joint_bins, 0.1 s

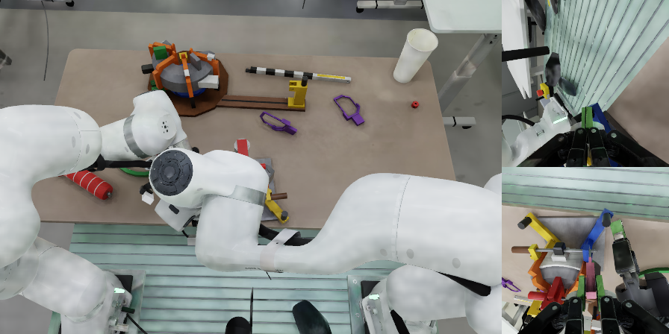R joints 17 -10 57 -121 -11 114 -107, 188 74 185, 28 -11 -95, -11 98 -15, 12. L joints -22 -8 -10 -151 -45 106 -120, 173 110 51, -66 -38 -64, 56 32 -77, 0. Camera -150 0 1036, 44 0 -90, 2 -100 1

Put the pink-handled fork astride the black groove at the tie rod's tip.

128 128 128 127 128 129 128 0 128 128 128 128 128 128 128 1
